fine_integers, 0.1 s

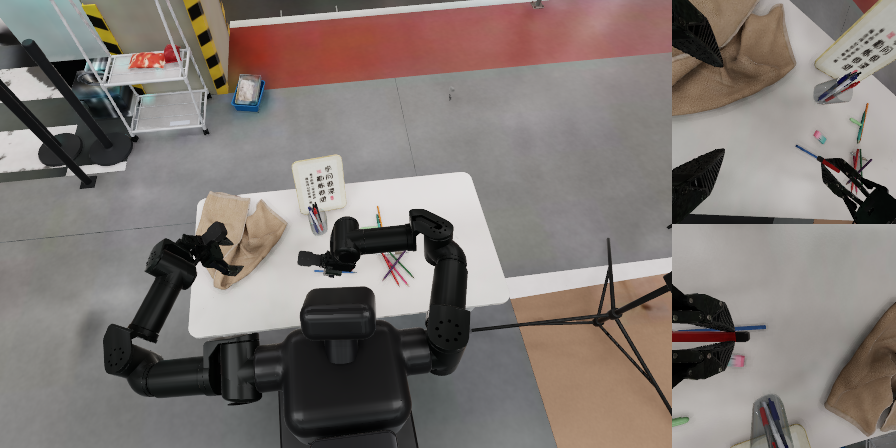R 408 16 87, 34 17 -92, 93 -22 31, 13. L 445 312 169, 22 -53 -82, -93 -38 0, 95. Camera -156 10 1437, 48 -3 -88, -11 -99 -2
40833,1583,8702,23159,19011,5831,1277,44535,31220,16858,22524,-15140,7158,9460

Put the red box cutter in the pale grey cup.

42936,957,12707,24302,17808,8955,0,44544,31210,16869,22521,-15149,7165,9460
